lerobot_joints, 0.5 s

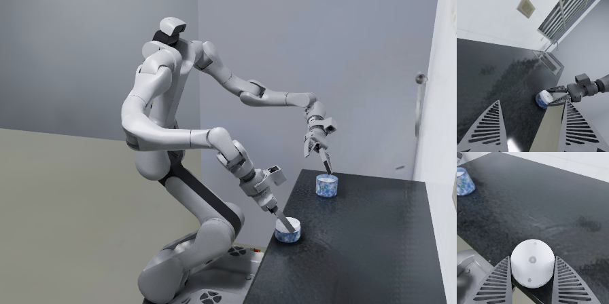R joints -73 -64 -2 -105 37 -51 34, 393 -346 60, 47 33 -82, 57 -82 0, 81. L joints 33 28 30 -73 -47 53 -49, 457 -44 175, 19 -91 -37, -67 -39 64, 118. Base. Camera 659 -1848 874, -28 90 -34, 95 30 0
{"right_j1.pos": -72.7, "right_j2.pos": -64.4, "right_j3.pos": -2.4, "right_j4.pos": -104.9, "right_j5.pos": 36.9, "right_j6.pos": -51.4, "right_j7.pos": 34.0, "right_grip.pos": 68, "left_j1.pos": 33.4, "left_j2.pos": 28.1, "left_j3.pos": 29.6, "left_j4.pos": -73.2, "left_j5.pos": -47.0, "left_j6.pos": 53.0, "left_j7.pos": -49.0, "left_grip.pos": 99, "forward.pos": 0.0, "left.pos": 0.0, "turn_left.pos": 0.0}

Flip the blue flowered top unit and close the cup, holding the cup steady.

{"right_j1.pos": -72.7, "right_j2.pos": -64.4, "right_j3.pos": -2.4, "right_j4.pos": -104.9, "right_j5.pos": 36.9, "right_j6.pos": -51.4, "right_j7.pos": 34.0, "right_grip.pos": 62, "left_j1.pos": 42.7, "left_j2.pos": 15.2, "left_j3.pos": 16.1, "left_j4.pos": -58.7, "left_j5.pos": -58.9, "left_j6.pos": 54.3, "left_j7.pos": -53.8, "left_grip.pos": 100, "forward.pos": 0.0, "left.pos": 0.0, "turn_left.pos": 0.0}
